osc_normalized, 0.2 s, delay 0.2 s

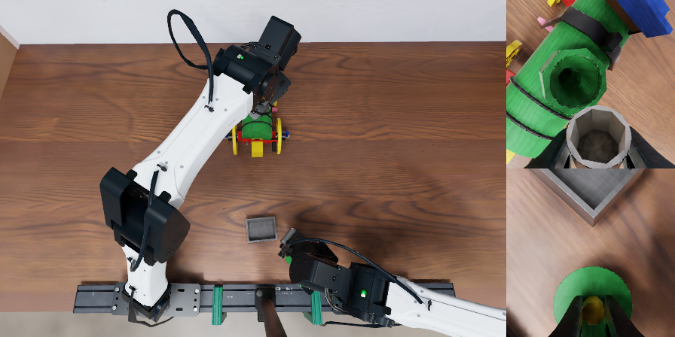R 96 -75 45, 34 35 -87, 73 -69 0, 11. L 433 2 223, 46 -11 -88, 59 -70 40, 31. Camera 56 27 794, 34 0 -94, 0 -100 0

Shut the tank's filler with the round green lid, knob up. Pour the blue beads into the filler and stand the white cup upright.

[0.000, 0.000, 0.000, 0.000, 0.000, 0.000, 1.00, -0.081, 0.106, -0.065, 0.072, -0.052, 0.000, 0.66]
